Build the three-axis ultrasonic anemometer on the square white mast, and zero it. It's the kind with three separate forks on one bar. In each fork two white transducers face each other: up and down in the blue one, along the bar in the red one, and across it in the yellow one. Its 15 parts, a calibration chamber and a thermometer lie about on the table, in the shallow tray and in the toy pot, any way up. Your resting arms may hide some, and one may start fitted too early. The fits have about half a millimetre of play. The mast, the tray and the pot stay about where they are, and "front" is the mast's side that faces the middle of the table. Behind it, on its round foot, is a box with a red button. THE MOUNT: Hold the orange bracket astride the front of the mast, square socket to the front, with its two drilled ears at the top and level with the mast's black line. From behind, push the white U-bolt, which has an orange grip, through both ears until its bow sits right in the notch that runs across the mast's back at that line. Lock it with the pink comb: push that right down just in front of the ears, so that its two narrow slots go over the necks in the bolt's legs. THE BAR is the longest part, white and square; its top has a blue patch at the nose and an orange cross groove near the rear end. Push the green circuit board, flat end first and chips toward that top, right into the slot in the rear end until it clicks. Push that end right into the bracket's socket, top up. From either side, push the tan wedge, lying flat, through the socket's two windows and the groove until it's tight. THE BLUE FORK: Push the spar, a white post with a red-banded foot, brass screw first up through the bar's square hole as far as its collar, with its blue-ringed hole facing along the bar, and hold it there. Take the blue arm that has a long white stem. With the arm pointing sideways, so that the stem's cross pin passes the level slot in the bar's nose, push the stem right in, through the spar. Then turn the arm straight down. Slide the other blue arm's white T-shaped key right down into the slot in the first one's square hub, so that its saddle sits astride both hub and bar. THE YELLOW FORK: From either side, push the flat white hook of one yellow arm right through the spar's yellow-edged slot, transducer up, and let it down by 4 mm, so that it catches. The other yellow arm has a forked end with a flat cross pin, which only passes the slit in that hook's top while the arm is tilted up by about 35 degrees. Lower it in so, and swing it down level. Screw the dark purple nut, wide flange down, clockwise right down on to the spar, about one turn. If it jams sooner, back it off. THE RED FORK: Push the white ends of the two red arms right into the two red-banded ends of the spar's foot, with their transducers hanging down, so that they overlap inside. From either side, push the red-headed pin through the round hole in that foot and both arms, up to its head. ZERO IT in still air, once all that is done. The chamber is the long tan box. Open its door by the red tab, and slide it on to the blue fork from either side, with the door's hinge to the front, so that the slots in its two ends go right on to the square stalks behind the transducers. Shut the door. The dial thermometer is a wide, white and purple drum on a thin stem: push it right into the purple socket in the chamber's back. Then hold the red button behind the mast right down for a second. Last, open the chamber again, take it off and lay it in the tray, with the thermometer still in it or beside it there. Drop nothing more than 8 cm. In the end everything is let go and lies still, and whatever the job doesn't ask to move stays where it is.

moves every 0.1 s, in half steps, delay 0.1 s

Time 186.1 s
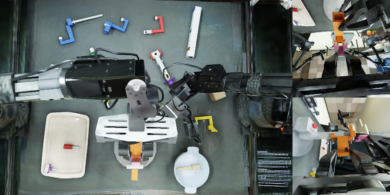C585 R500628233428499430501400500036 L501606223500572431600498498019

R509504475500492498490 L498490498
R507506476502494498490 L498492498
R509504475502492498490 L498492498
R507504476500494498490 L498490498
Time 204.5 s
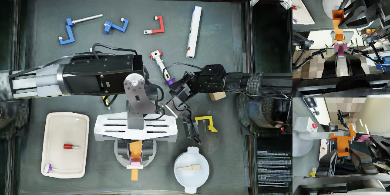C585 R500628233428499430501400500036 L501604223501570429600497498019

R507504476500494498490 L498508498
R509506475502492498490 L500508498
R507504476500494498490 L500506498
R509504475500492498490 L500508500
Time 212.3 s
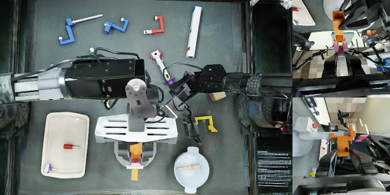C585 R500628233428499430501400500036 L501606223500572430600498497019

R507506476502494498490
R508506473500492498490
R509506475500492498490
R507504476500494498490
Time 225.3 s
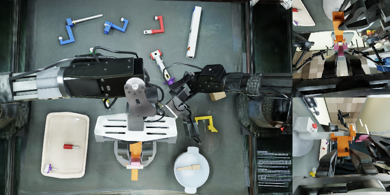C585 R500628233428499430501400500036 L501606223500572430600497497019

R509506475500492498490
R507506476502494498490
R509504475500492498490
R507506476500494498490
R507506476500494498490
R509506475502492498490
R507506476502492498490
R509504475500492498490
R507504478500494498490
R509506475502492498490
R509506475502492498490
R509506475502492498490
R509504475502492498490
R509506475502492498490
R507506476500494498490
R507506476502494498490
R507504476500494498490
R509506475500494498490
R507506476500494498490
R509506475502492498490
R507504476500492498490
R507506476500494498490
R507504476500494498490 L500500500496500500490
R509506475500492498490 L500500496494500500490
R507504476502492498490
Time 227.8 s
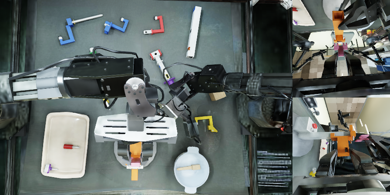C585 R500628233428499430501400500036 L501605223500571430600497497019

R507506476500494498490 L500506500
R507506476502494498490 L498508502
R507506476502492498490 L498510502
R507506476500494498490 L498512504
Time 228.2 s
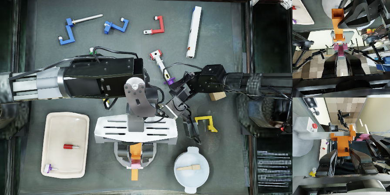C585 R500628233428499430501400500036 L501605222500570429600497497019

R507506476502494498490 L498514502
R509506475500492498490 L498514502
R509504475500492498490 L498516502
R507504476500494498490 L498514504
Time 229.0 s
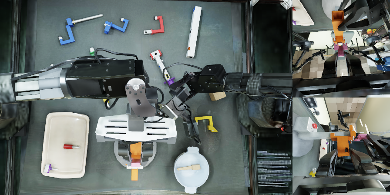C585 R500628233428499430501400500036 L501607222500570429600497497019

R507506476502494498490 L498508506
R509504475502492498490 L500504504
R509506475500492498490 L500504502
R507506476502492498490
R507504476500494498490
R509506475500494498490
R509506475500494498490
R507504476500494498490
R507504476502492498490
R509506475500492498490
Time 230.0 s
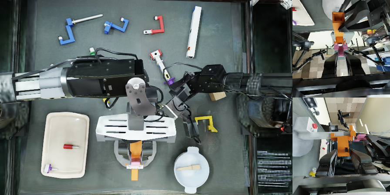C585 R500628233428499430501400500036 L501608222500570429600497497019

R509506475502492498490
R507506476502494498490
R507504476500494498490
R509506475500492498490
R507504476500492498490
R507504476502494498490
R509506475502492498490
R507504476500494498490
R507506476502494498490
R507504476500494498490
R509506475500492498490
R509506475502492498490
R509506475500492498490 L500498502502500502490
R509506475500492498490 L500496502
R509504475500492498490 L500496500
R507506476502494498490 L498498500500502502490
R507506476502494498490 L498498504
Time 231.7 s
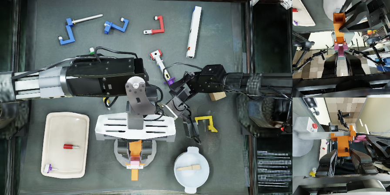C585 R500628233428499430501400500036 L500607223499571429600498497019

R507504476500494498490 L498500504
R509504475500492498490 L502500506
R507506476502492498490 L506500506
R507506476502494498490 L508500502500498500490
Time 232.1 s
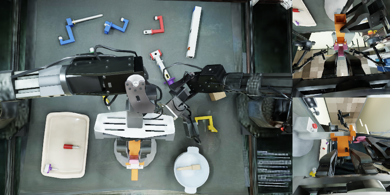C585 R500628233428499430501400500036 L500607224498571429600499496019

R507504476502494498490 L508502500
R509506475500494498490 L508502494
R509506475500494498490 L508504492
R507506476502492498490 L506504492
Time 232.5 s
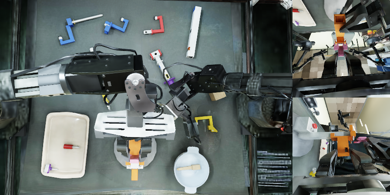C585 R500628233428499430501400500036 L500607224499571429600498497019

R507506476502492498490 L502504492
R507504476502494498490 L502504496
R507506476500494498490 L500504498
R509506475500494498490 L500504498
R507506476502492498490 L500504496
R509506475502492498490 L500504496
R507506476500494498490 L500504496
R507506476502494498490 L500504494
R507506476500494498490 L500504496
R507506476500494498490 L500504494
R507506476502492498490 L500504498
R509506475500492498490 L500504498
R509506475500492498490 L500504498
R507504476500494498490 L502502498
R507504476500494498490 L500502496
R509506475502492498490 L502504498
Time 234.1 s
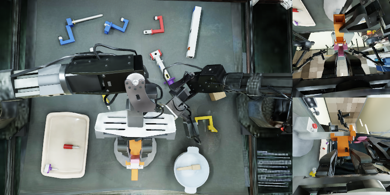C585 R500628233428499430501400500036 L500607224500571429600498498019

R507506476502492498490 L502504496
R509506475500494498490 L502502494
R507506476502494498490 L502504492
R507506476502492498490 L501504488498502498490
R507504476500492498490 L501502490
R507504476500492498490 L502504492
R507506476502494498490 L500502494
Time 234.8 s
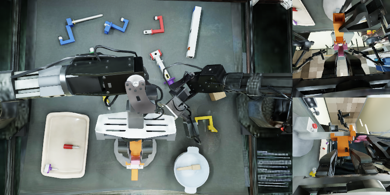C585 R500628233428499430501400500036 L501607223500570429600498498019

R507504476502494498490 L500500494
R507504476500492498490 L500504496
R509506475500492498490 L500506498502502500490
R509504475502492498490 L500506498
R509504475500492498490 L500504496
R509506475500492498490 L500504494
R509504475502492498490 L500504494
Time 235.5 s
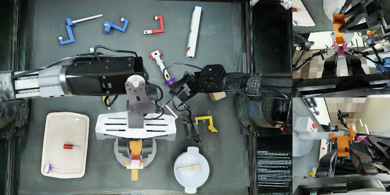C585 R500628233428499430501400500036 L501607223500571429600498498019

R507506476500494498490 L500504496
R507506476502494498490 L500504496
R509506475500492498490 L500504496
R509506475500492498490
R507506476500494498490
R507504476500494498490
R509506475502492498490 L500504498
R509506475502492498490
R507506476502494498490
R507506476502494498490
R509506475500494498490 L502502500
R507504476500494498490 L502498496504500500490
R507504476502492498490 L500502496
R507506476502492498490 L502502498
R507506476502494498490
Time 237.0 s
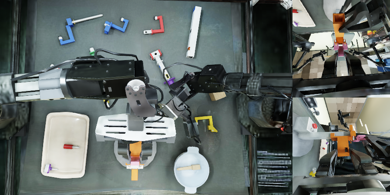C585 R500628233428499430501400500036 L500608223499572431600497497019

R509506475500494498490
R509506475500492498490
R507506476502492498490
R507506476500492498490
R509506475500492498490
R507504476502492498490
R507504476500492498490
R507506476500494498490
R509504475502492498490
R507504476502492498490
R507506476502494498490
R509506475500494498490
R507504476500492498490
R509506475500492498490
R507506476502494498490
R507506476500494498490 L500500504
R509506475500492498490 L500498506
R507506476502492498490 L496500504498500504490
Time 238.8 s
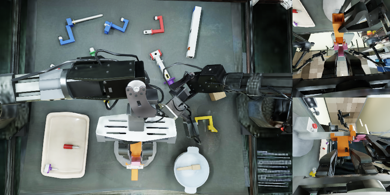C585 R500628233428499430501400500036 L501608223500572431600497497019

R507506476502494498490 L494500502
R509506475502492498490 L494498506500502502490
R509504475500494498490 L495500510
R509506475500494498490 L499498512
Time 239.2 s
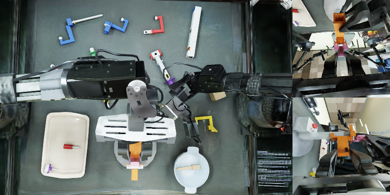C585 R500628233428499430501400500036 L500608223498572431600499496019

R509506477500494498490 L503500512500498500490
R507506476502492498490 L507500510
R507504476500492498490 L506502504500498498490
R509506475500494498490 L504500500
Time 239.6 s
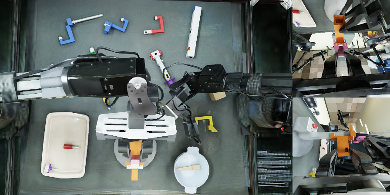C585 R500628233428499430501400500036 L500608224498572431600499496019

R507506476502494498490 L502500498
R507504476500492498490 L498500496
R507504476500492498490 L492500494498502502490
R507506476500494498490 L494500498
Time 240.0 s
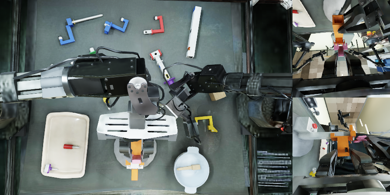C585 R500628233428499430501400500036 L501608224500572431600498497019

R507504476500494498490 L494500504
R507506476502492498490 L496500502
R507506476502492498490
R507504476500494498490
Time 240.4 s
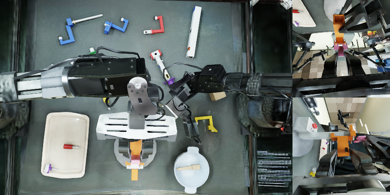C585 R500628233428499430501400500036 L501608224499572430600499496019

R509506475500492498490
R507506476502492498490
R507506476500494498490
R507504476502494498490
R509506475500492498490
R509506475500494498490
R507504476500494498490
R507506476502492498490
R509506475502492498490
R509506475500494498490
R509504475500494498490
R507506476502492498490
R507506476502492498490
R509504475500494498490
R507506476502494498490
R507504476502492498490
R509506475500492498490
R507506476500494498490 L500500496498498498490
R507506476502492498490 L502500496496498496490
R507506476502492498490 L500498498
R509504475500494498490 L498496500
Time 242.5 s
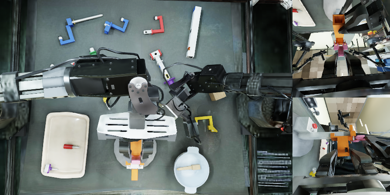C585 R500628233428499430501400500036 L501609223499571429600498497019

R507506476502494498490 L496494500
R507506476502492498490 L498492500
R507504476500494498490 L496488500
R507506476500494498490 L498488500
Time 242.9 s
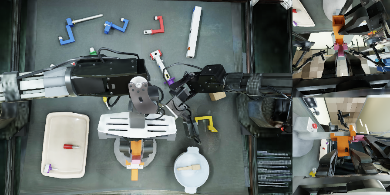C585 R500628233428499430501400500036 L501609223499570429600498497019

R507506476502494498490 L498488500
R507506476502492498490 L496488500
R508506473500492498490 L498488500
R507504476502494498490 L498488500
R507506476500494498490 L496488500
R509506475500492498490 L496488500
R509506475500492498490 L498488500
R507506476502494498490 L498488500
R507504476502494498490 L496488500
R509506475500492498490 L498492498502500498490
R507504476502492498490 L500494498504500498490
R507504476500494498490 L498494498
R509506475500494498490 L496492496
R508506473502492498490 L498492498
R507504476500492498490 L498492500
R507504476500494498490 L498492500
R507504476502494498490 L498492502
R509506475500492498490 L500492500
R507504476500492498490 L502492498
R507504476502494498490 L502492496
R509506475502492498490 L500492496
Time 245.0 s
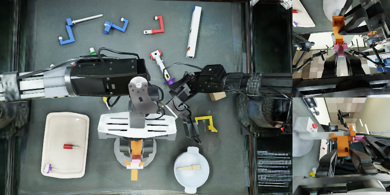C585 R500628233428499430501400500036 L501610223499571429600498497019

R509506475500494498490 L498492496
R509506475500494498490 L498494496
R507506476502492498490 L498494498
R507506476502492498490 L498492498
R509506475500494498490 L498494500
R509506475500494498490 L498494498
R507504476502492498490 L498494496
R507506476502492498490 L498494496
R507504476500494498490 L498494498
R509506475500494498490 L498494500
R509506475500492498490 L498492500
R509506475500492498490 L498494498
R509504475500494498490 L500492500
R507506476500494498490 L500492500
R507504476500492498490 L498494500
R507504476502492498490 L500494500
R509506475502492498490 L500494500
R507506476500494498490 L498492500
R509506475500494498490 L498492500
R507504476500492498490 L500492498
R507504476500492498490 L500492500
R507506476502494498490 L500494500
R507506476502494498490 L500488500
R507504476500492498490 L500482498
R507504476500492498490 L502476498500500496490
R507506476500494498490 L502476498
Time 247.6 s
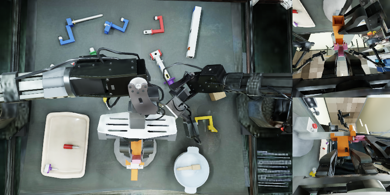C585 R500628233428499430501400500036 L501609223499571430600498497019

R507504476502494498490 L502474496500500494490
R509506475500492498490 L502472496498500494490
R509506475500494498490 L502478494
R507506476500494498490 L500482494
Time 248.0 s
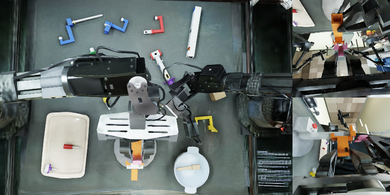C585 R500628233428499430501400500036 L501607223500571430600497497019

R507504476500492498490 L500482496
R509506475500492498490 L500486498
R508506473502492498490 L498486496
R507504476502494498490 L500488496
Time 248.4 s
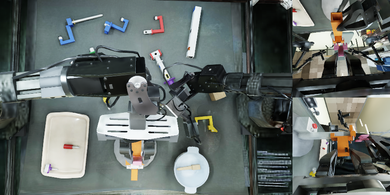C585 R500628233428499430501400500036 L502606223501571430600496497019

R509506475500494498490 L500488498
R509506475500494498490 L500488498
R507504476502492498490 L500486496
R507506476502492498490 L500488496
R509506475500494498490 L500490498
R509506475500494498490 L498488496
R507506476502492498490 L500490496
R507506476502492498490 L498490496
R507506476500494498490 L500490496
R509506475500494498490 L498490498
R507506478502494498490 L498492496
R507506476502492498490 L498492498
R507504476500492498490 L498492496
R509504475500494498490 L498492496
R509504475502492498490 L498492498
R509506475502492498490 L498492496
R509506475500492498490 L498492496
R509506475500494498490 L498492498
R509506475500492498490 L498496498
R507504476502492498490 L500496498
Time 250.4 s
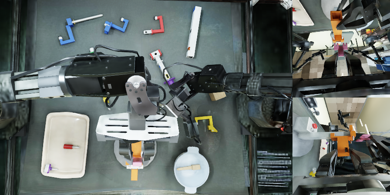C585 R500628233428499430501400500036 L502605223501571429600495497019

R507506476502494498490
R509506475500494498490
R507504476500492498490
R507504476500492498490
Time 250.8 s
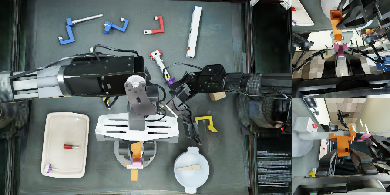C585 R500628233428499430501400500036 L501605223501571429600495497019

R509506475500494498490
R509504475500494498490
R509506475500492498490
R507504476502492498490
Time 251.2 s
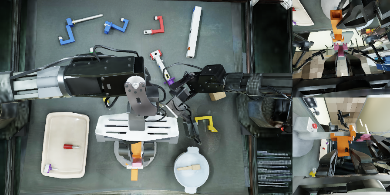C585 R500628233428499430501400500036 L501604223501571429600495497019

R507506476500494498490
R507506476502494498490
R507504476502492498490
R509506475500492498490
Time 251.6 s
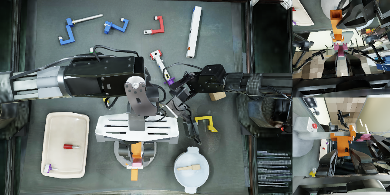C585 R500628233428499430501400500036 L501604223501571429600495497019

R509506475500494498490
R507506476502494498490
R507506476502492498490
R507504476500492498490
